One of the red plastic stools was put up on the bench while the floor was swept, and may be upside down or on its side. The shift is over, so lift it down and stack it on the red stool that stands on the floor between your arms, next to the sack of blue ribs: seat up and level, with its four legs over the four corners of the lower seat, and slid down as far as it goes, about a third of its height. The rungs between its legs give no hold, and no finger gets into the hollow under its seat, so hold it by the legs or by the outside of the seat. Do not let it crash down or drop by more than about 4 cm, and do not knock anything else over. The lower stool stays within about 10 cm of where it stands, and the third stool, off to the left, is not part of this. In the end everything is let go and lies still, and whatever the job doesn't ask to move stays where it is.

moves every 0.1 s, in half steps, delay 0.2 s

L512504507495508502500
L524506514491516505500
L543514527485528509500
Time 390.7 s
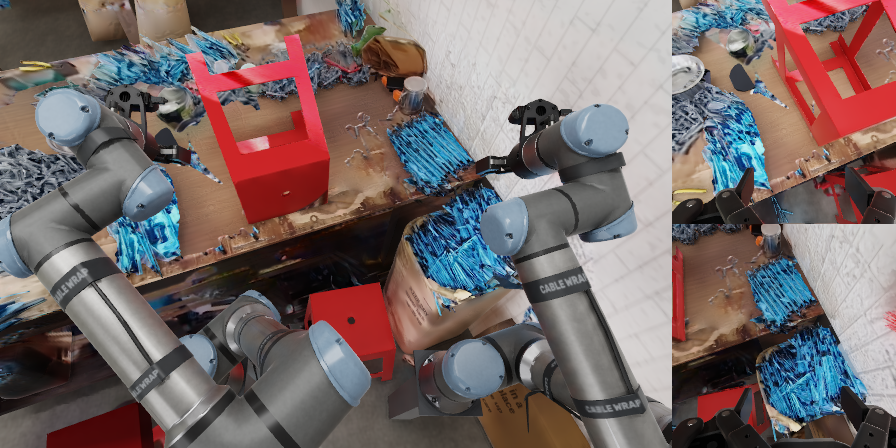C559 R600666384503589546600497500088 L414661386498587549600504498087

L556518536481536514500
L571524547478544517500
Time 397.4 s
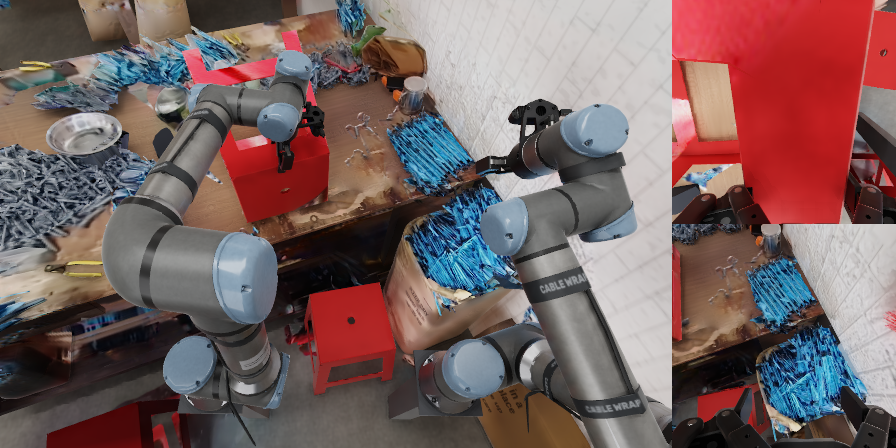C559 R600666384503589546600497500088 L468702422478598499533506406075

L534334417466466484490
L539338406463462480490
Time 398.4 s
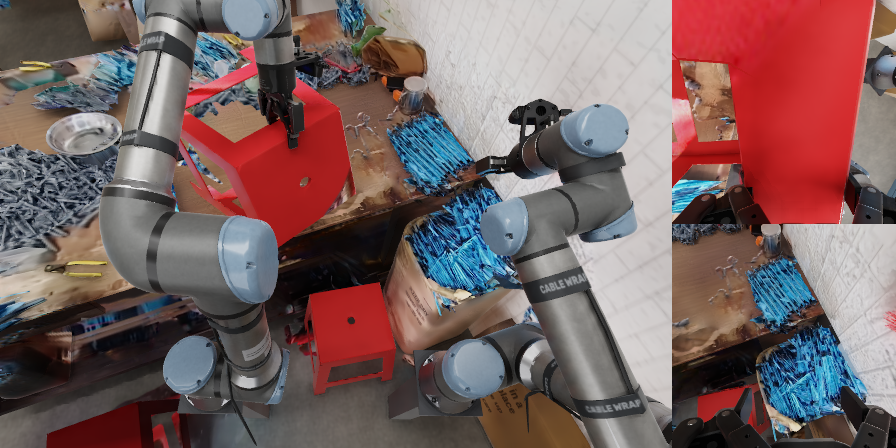C559 R600666384503589546600497500088 L479657395506592461561466428075

L568394414466458462490
L568406424467460458490
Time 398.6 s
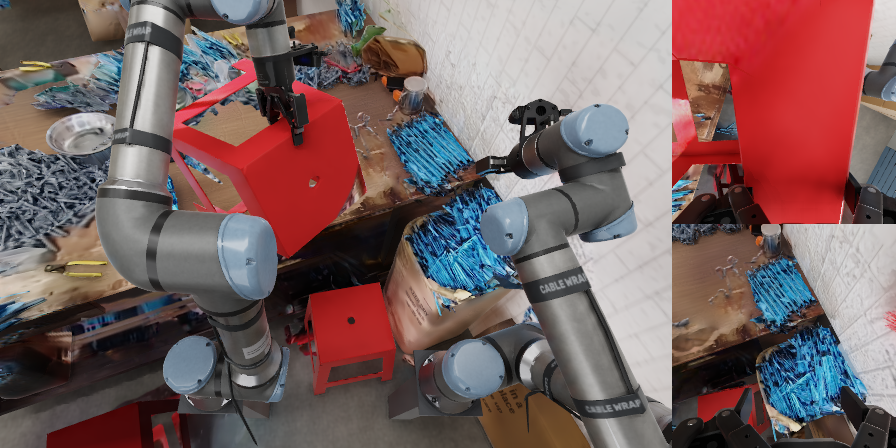C559 R600666384503589546600497500088 L484648388518587455565455439075

L569416433468462457490
L569428442472464454490
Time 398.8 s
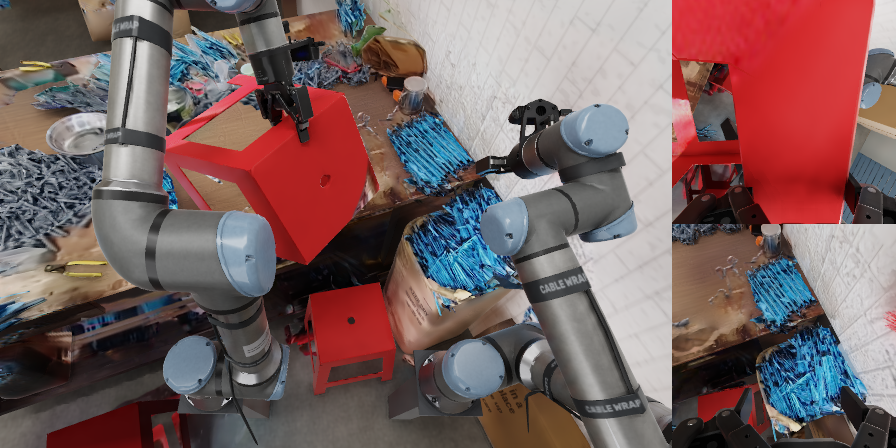C559 R600666384503589546600497500088 L487643384526583451566448446075

L570436451472466452490
L570448457472466452490
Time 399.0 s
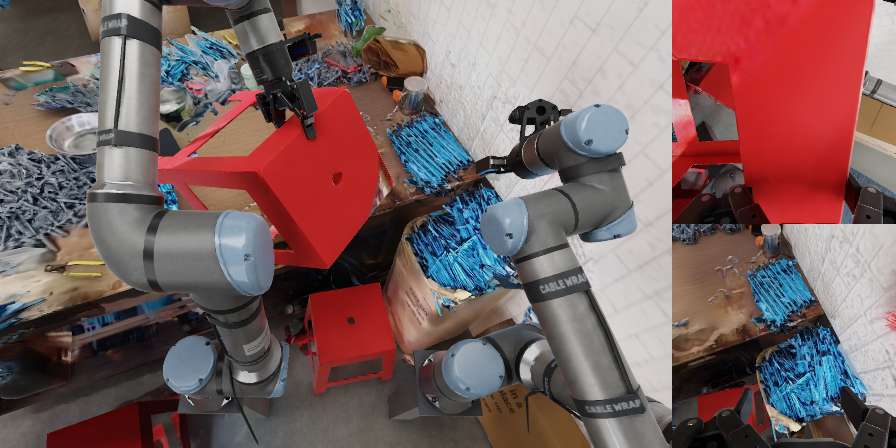C559 R600666384503589546600497500088 L492637379540575448564436457075

L568456461475466451490
L567466465477466451490
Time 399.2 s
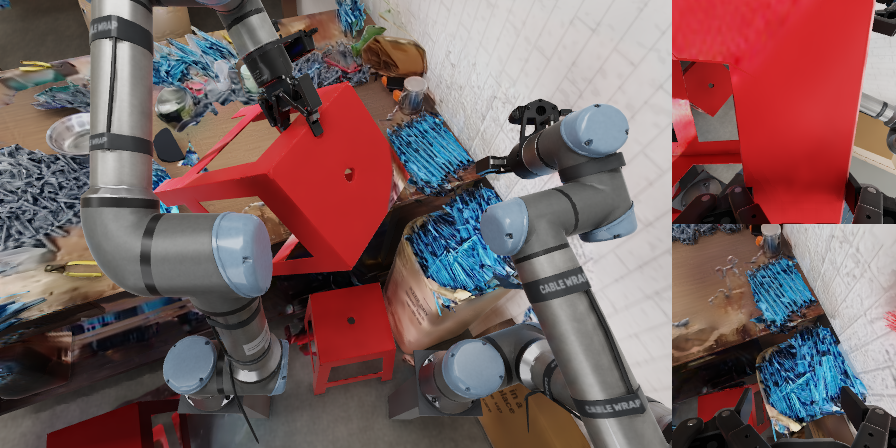C559 R600666384503589546600497500088 L495635377548570447561430464075

L564474466479466452490
L557484467483466456490
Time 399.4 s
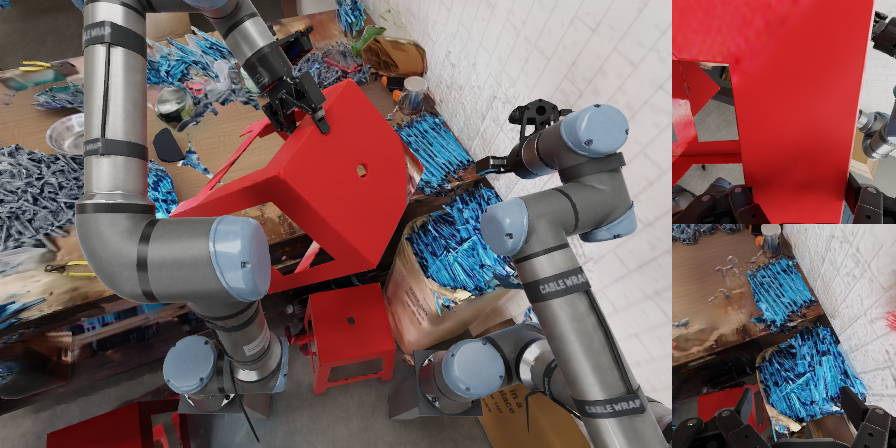C559 R600666384503589546600497500088 L500632374561559447555420474075

L552490469486468460490
L541496474490472468490
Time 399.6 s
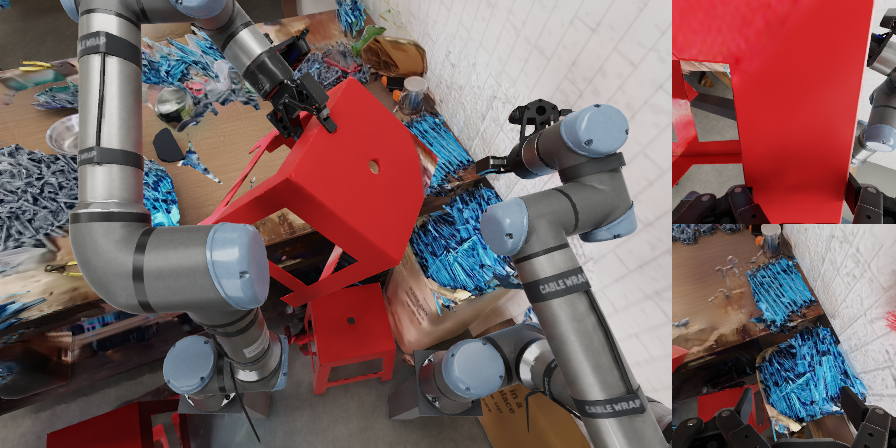C559 R600666384503589546600497500088 L504630372570550450548414481075

L536500476493474471490
L525500482493482480490
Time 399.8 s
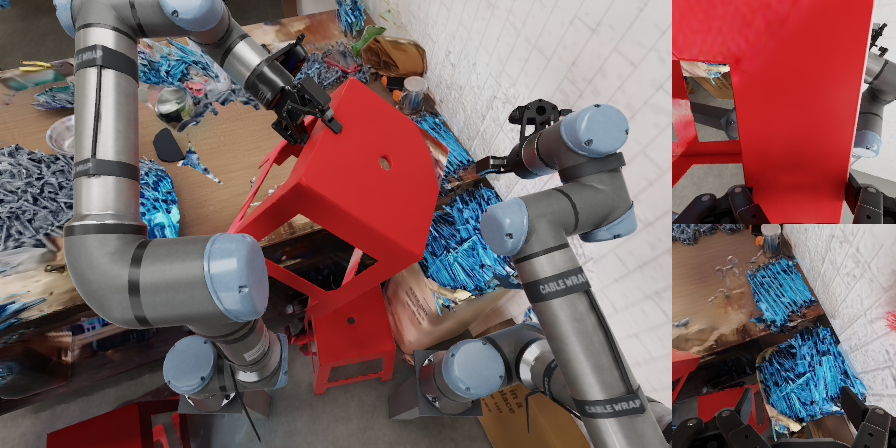C559 R600666384503589546600497500088 L506630370575545452543411485075

L516500487496488488490
L509498493499494493490
